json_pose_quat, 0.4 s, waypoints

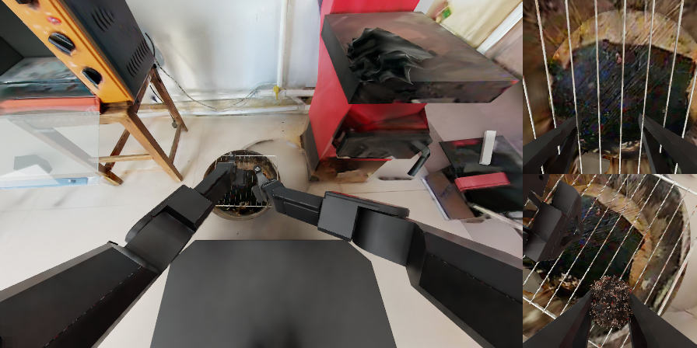R 529 28 141, 44 24 -87, 48 -88 0, 38. L 586 155 112, 23 -4 -97, -3 -100 3, 73. Base. Camera 219 26 808, 50 0 -86, 0 -100 0
{"right": {"position": [0.529, 0.028, 0.141], "rotation": [0.065, -0.937, -0.237, -0.249], "gripper": 0.038}, "left": {"position": [0.586, 0.155, 0.112], "rotation": [0.017, 0.993, -0.013, 0.117], "gripper": 0.073}, "base": [0.000, 0.000, 0.000]}

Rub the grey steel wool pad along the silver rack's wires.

{"right": {"rotation": [0.065, -0.937, -0.235, -0.250], "gripper": 0.070}, "left": {"position": [0.583, 0.160, 0.109], "rotation": [0.013, 0.993, -0.011, 0.114], "gripper": 0.089}, "base": [0.000, 0.000, 0.001]}
